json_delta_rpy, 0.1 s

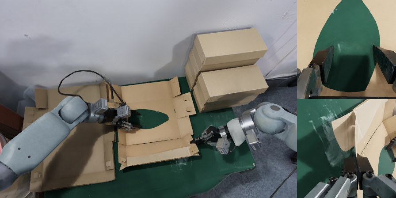R 294 -117 43, 0 82 -57, 49 50 71, 2. L 437 74 11, 0 -77 -63, -100 1 -1, 56. Camera 137 94 809, 44 -9 -89, -16 -99 1

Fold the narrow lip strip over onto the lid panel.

{"right": {"grip": 0.00}, "left": {"position": {"x": -0.3, "y": -0.2, "z": 0.1}, "grip": 0.54}}
